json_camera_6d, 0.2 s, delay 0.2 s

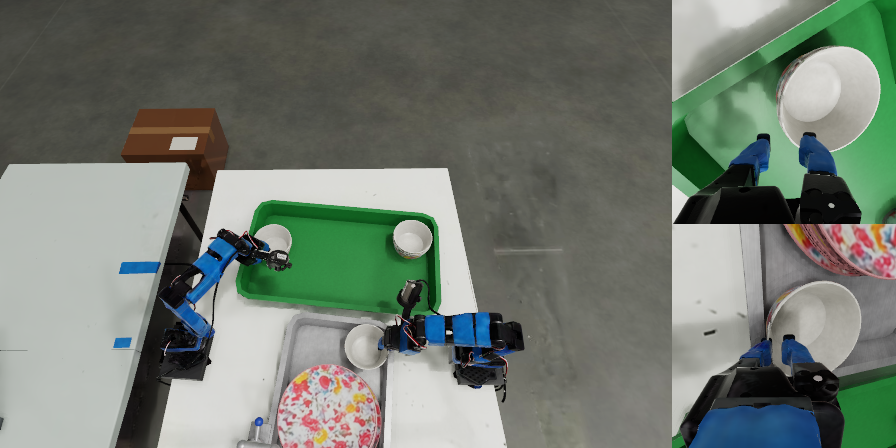R 111 278 840, -30 47 83, -94 -26 -19, 15. L -191 78 935, 19 30 93, 54 -82 16, 29. Camera 934, -1 -53 -85
{"right": {"position": [0.111, 0.278, 0.840], "rotation": [-0.129, 0.841, -0.525, -0.945, -0.265, -0.192], "gripper": 0.015}, "left": {"position": [-0.191, 0.078, 0.935], "rotation": [-0.819, -0.478, 0.318, 0.543, -0.824, 0.160], "gripper": 0.029}}

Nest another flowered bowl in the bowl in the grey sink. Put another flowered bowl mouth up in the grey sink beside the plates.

{"right": {"position": [0.130, 0.246, 0.826], "rotation": [-0.203, 0.831, -0.519, -0.923, -0.339, -0.182], "gripper": 0.026}, "left": {"position": [-0.198, 0.066, 0.947], "rotation": [-0.856, -0.428, 0.291, 0.492, -0.847, 0.201], "gripper": 0.030}}
